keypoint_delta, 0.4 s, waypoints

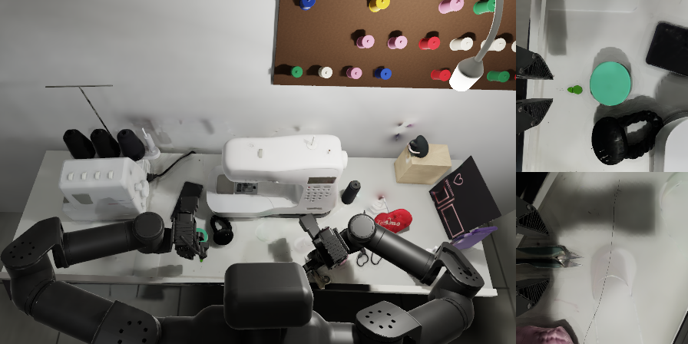R 208 1218 265, -8 100 -5, 89 9 45, 52. L -179 1139 285, 0 100 0, 100 0 5, 25. Camera 1243, 1 89 46, 100 -1 0

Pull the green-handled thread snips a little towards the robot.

R499480500497500498505501502 L500500500495500500504500500
